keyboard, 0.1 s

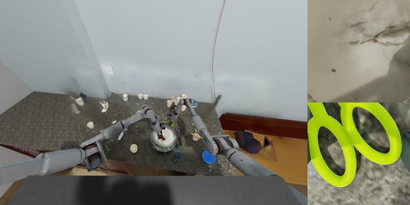R 174 867 556, -10 99 8, 60 0 80, 66. L 85 772 381, 43 89 -11, -13 -6 -99, 70. Base. Camera 878, 0 73 69, 100 0 0

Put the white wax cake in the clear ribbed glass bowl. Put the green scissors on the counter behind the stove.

R> f1 x41 L> f2 x42
